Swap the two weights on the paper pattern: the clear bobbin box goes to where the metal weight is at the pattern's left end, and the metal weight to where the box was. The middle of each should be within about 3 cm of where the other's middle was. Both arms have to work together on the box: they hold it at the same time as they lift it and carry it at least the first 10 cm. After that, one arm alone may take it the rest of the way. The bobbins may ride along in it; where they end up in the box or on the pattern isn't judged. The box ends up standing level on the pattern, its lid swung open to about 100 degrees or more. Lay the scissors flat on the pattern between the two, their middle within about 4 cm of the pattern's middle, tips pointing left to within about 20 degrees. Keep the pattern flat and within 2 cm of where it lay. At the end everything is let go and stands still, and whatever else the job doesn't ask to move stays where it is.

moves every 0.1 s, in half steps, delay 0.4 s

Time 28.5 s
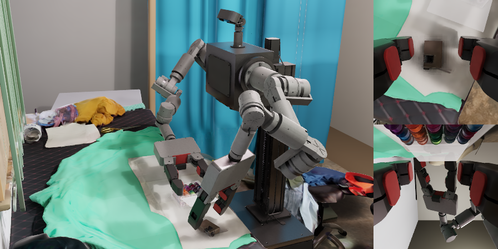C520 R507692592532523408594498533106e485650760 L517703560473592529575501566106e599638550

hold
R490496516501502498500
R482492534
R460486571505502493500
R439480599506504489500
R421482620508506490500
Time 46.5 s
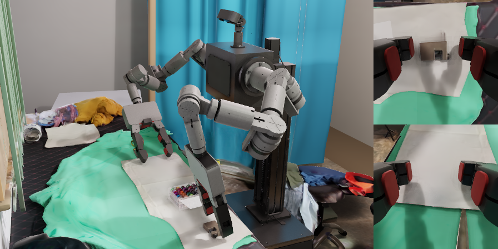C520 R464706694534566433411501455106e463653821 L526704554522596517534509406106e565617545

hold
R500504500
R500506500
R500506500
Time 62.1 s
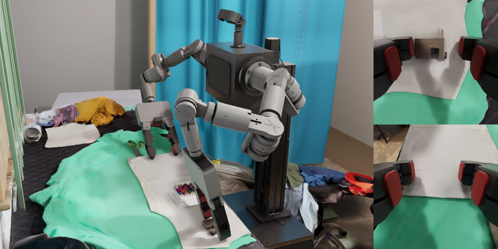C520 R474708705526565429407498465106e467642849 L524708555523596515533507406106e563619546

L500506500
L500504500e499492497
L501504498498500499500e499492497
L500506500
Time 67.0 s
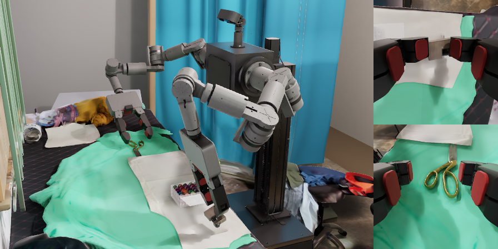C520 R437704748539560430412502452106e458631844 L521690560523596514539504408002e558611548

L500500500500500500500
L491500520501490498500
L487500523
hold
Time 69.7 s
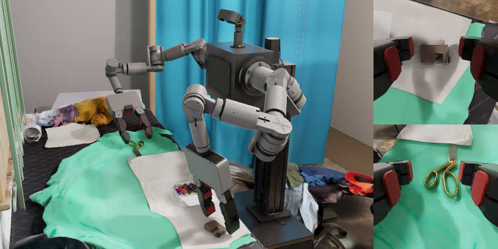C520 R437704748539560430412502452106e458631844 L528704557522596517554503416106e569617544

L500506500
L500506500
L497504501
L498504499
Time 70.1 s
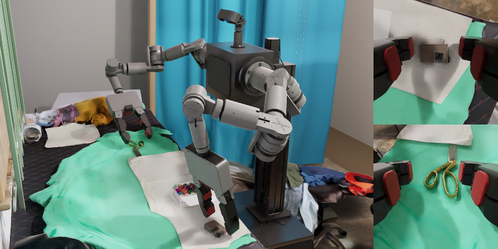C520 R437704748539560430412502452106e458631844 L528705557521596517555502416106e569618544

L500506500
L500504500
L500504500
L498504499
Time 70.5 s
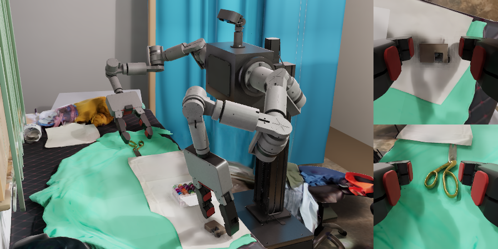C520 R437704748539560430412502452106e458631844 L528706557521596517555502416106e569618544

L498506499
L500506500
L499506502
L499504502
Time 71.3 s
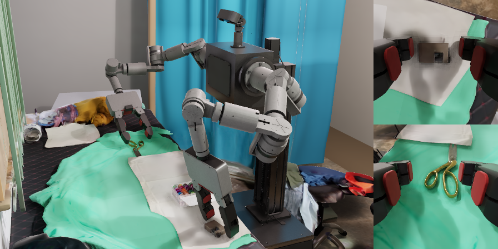C520 R437704748539560430412502452106e458631844 L528708557522596517555502416106e569619544

L500504500
L500504500
L500504500
L500504500
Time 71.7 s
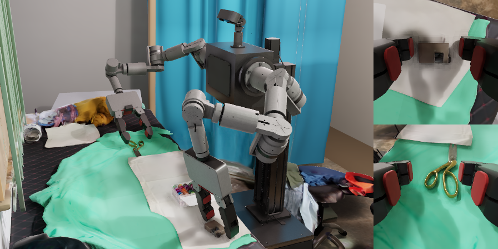C520 R437704748539560430412502452106e458631844 L527709557522596517555502417106e569619544

hold
hold
hold
hold
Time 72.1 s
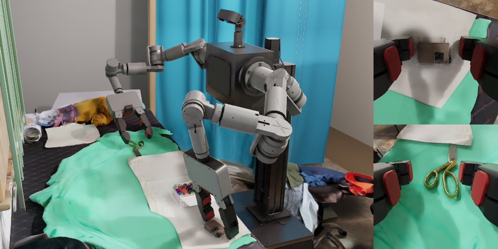C520 R437704748539560430412502452106e458631844 L527710557522596517555502417106e569619544

L500502500500500500460
L499504497500500500460
L499504497501500498460
L500502500500500500460
L500502500500500500460
L500502500500500500460
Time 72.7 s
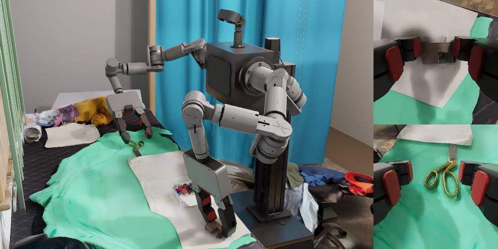C520 R437704748539560430412502452106e458631844 L527710556522596516555502416063e569620545

L499500502500500500460
L500500500500500500460
L500496500500500500460
L500490500
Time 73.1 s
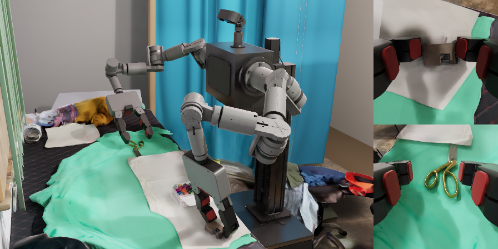C520 R437704748539560430412502452106e458631844 L527711557522596517554502416052e568620545

L500484500
L500480500
L499488502
L499496502
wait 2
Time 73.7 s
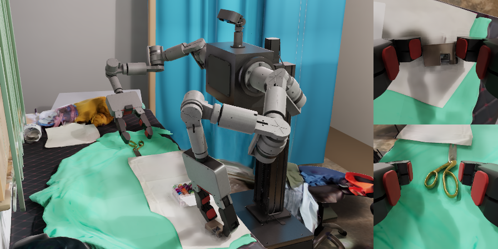C520 R437704748539560430412502452106e458631844 L527709557522596517554502416052e568619545

L497500497
L493500495
L483498490
L475498487497500501490
L460496481496500505490
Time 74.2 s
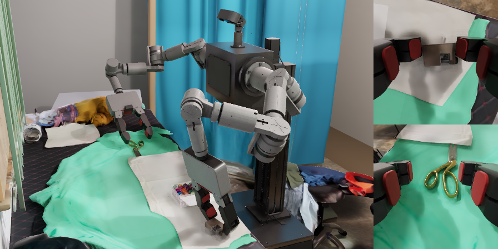C520 R437704748539560430412502452106e458631844 L527708557522596517554502416052e568619545

L450496478496500505490
L440496477495500507490
L437498475495500509490
L430496483495500509490
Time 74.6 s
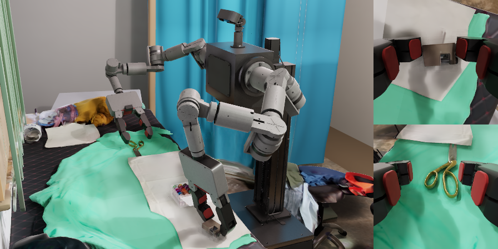C520 R437704748539560430412502452106e458631844 L522707554521596516555501416052e563618546

L427496491493500508490
L426496505493502508490
L428496517495502507490
L432496535498500506490
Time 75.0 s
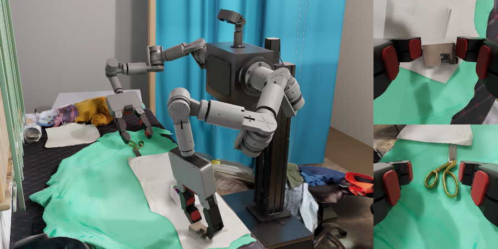C520 R437704748539560430412502452106e458631844 L509707549516598512555501417052e556616549

L438496548e453512536
L446496563497500501490e452518538
L452498570497498501490
L458498576
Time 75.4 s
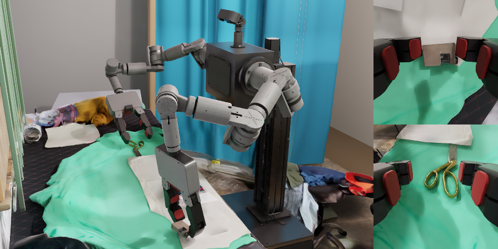C520 R437704748539560430412502452106e458631844 L496706552512599509554501416052e548615554

L462498582
L465498587500498500490
L466500583
L465500585502498501490e458514553
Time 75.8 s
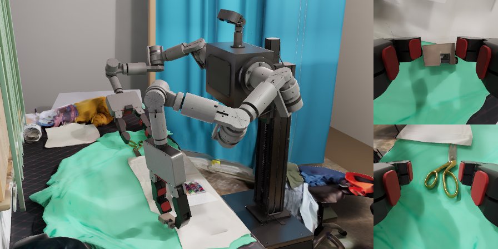C520 R437704748539560430412502452106e458631844 L485706565511599508555501417052e538617561

L465500585503498499490e458512557
L469500582501494498490
L465498585500494500490
L465498585500492500490
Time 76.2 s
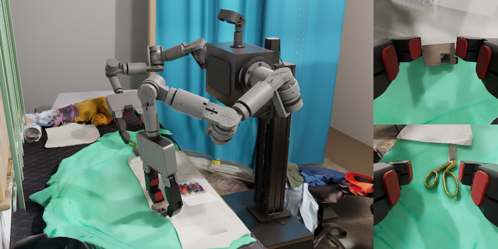C520 R437704748539560430412502452106e458631844 L478706583510599509557501418052e530618569

L465498587500490500490
L466498588499488502490
L469498587499488502490e473500565
L475500587501486498490e478500562
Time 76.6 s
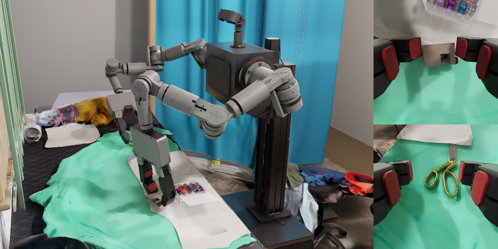C520 R437704748539560430412502452106e458631844 L471706601511599510560501420052e523619581

L482502587503482499490
L491500586504476499490
L498502584505472498490
L505502582506470496490
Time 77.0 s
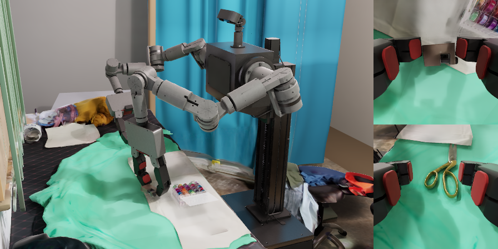C520 R437704748539560430412502452106e458631844 L465706619510599510567501426052e517618593

L511502582508468496490
L515504577508466496490
L515506577508466496490
L514506573508470496490e505526504
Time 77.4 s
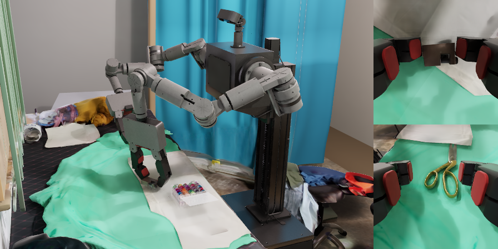C520 R437704748539560430412502452106e458631844 L463706637510598515580501440052e515620601

L514506569508474496490e504520499
L512506562505478498490
L511510553503480499490
L509512535503486499490
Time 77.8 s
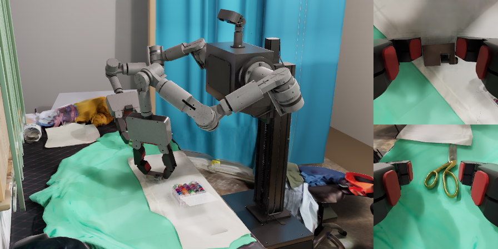C520 R437704748539560430412502452106e458631844 L466707656507597523593502464052e516628606

L508510531503490499490e503504486
L504510518502494501490e501496479
L502508511
L501506504
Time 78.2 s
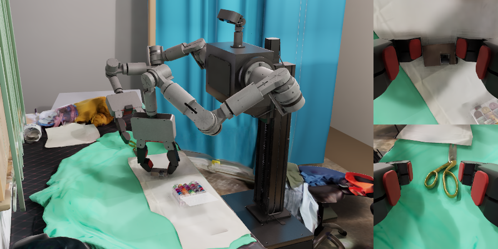C520 R437704748539560430412502452106e458631844 L468709664505596526597501477052e517632607

L499504502
hold
Le499490491
Le499490491
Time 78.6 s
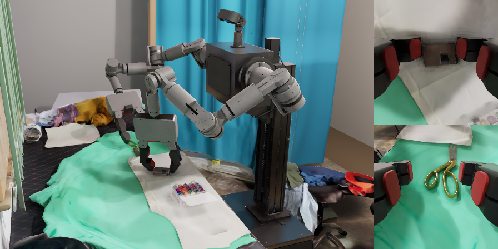C520 R437704748539560430412502452106e458631844 L470710669505596528598501480051e517633605

L500498500500498500460
L500500500500498500460
L500500500500500500460
hold
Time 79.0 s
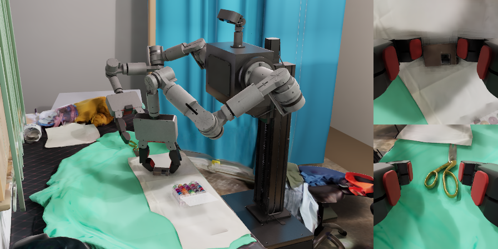C520 R437704748539560430412502452106e458631844 L469710669504596528598502480050e517632605

hold
hold
hold
L500500500500500500514
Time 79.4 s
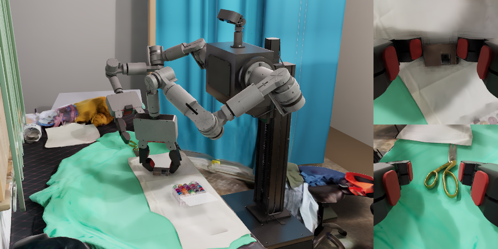C520 R437704748539560430412502452106e458631844 L469710669504596528598501480050e517632604

hold
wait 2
L500500500500500500492
L500500500500500500494
hold
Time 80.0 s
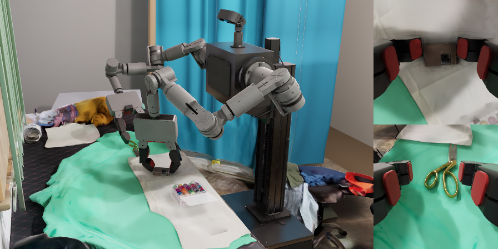C520 R437704748539560430412502452106e458631844 L469710669504596528598502480056e517632604

hold
hold
hold
L500494500500500500540
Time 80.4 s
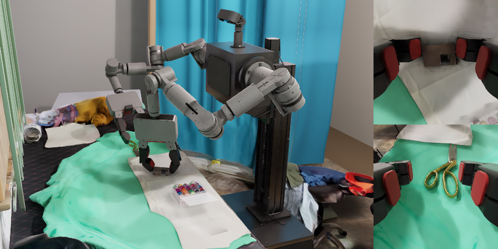C520 R437704748539560430412502452106e458631844 L469710669504596528598501480052e517632604

L500486500500500500540
L500478500500500500538
L500474500500500500521
L500466500500500500507
L502462501e491466495
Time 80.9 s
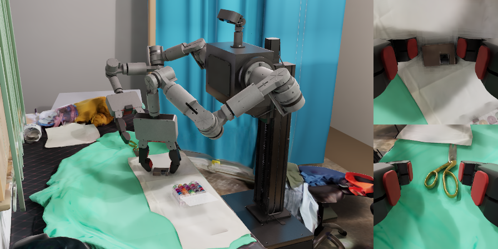C520 R437704748539560430412502452106e458631844 L469709669504596528598502480087e517631604

L508474490497496497500e495472490
L514488478495492496500
L526492452488482492500
L538488431483476488500
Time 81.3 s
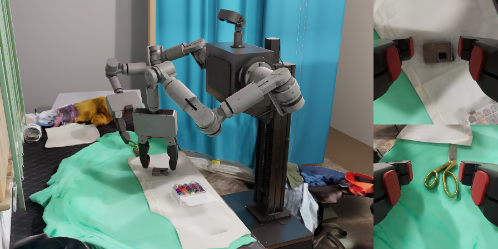C520 R437704748539560430412502452106e458631844 L469703669504596528598502481106e516628604

L547484417481472487500
L550484414479470486500
L553484411478468486500
L553482411477468487500
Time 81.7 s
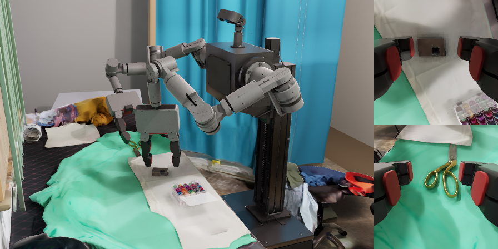C520 R437704748539560430412502452106e458631844 L473700663506597522599496490106e515624602

L549484418480470491500
L545486423480472491500
L532490446486482493500
L521494465491488497500
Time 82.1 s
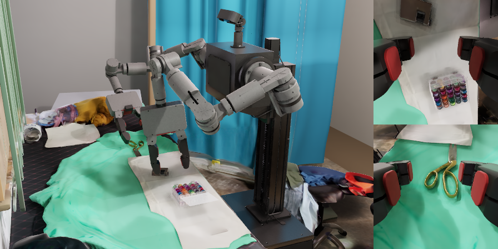C520 R437704748539560430412502452106e458631844 L483697644512599509598486514106e516622598

L510498484496494499500
L501500496e501492492
Le500492494
hold
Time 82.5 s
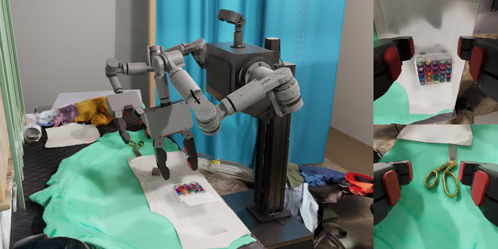C520 R437704748539560430412502452106e458631844 L492694630517599499593484533106e517621594

hold
hold
R495504496502502501500
R490508492
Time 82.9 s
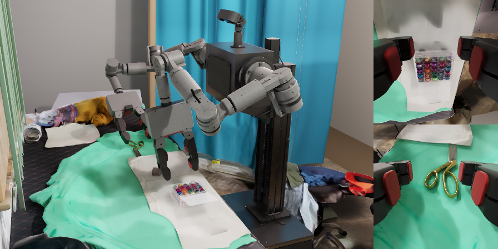C520 R437704748539560430412502452106e458631844 L492694629518598498593484534106e517620593

R489510490501502503500
R487510489
R492508493501502503500
R497510497
R500516500
